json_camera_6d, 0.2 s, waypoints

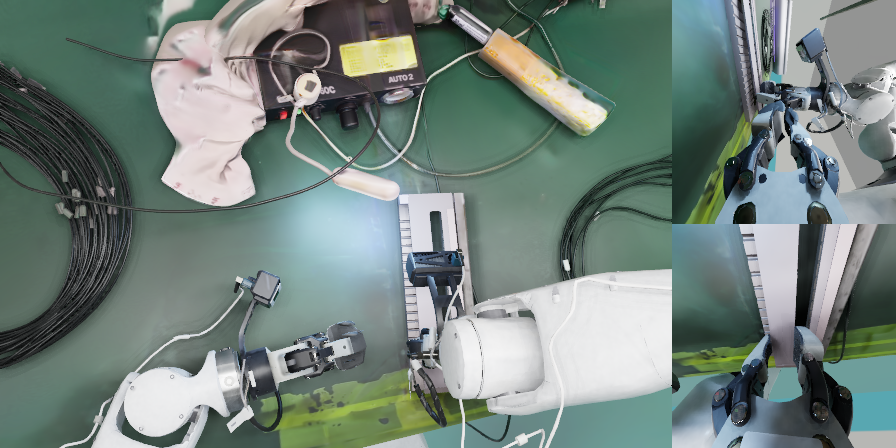R 134 167 822, -11 14 98, 99 -4 12, 28. L 26 151 758, 95 -26 15, 8 -23 -97, 0. Camera 853, 11 -15 -98
{"right": {"position": [0.134, 0.167, 0.822], "rotation": [-0.058, -0.990, 0.130, 0.992, -0.043, 0.119], "gripper": 0.028}, "left": {"position": [0.026, 0.151, 0.758], "rotation": [-0.291, -0.936, 0.200, 0.084, -0.233, -0.969], "gripper": 0.000}}

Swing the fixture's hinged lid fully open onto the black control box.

{"right": {"position": [0.137, 0.155, 0.797], "rotation": [-0.071, -0.970, 0.231, 0.992, -0.046, 0.114], "gripper": 0.000}, "left": {"position": [0.026, 0.151, 0.758], "rotation": [-0.290, -0.936, 0.200, 0.084, -0.233, -0.969], "gripper": 0.000}}
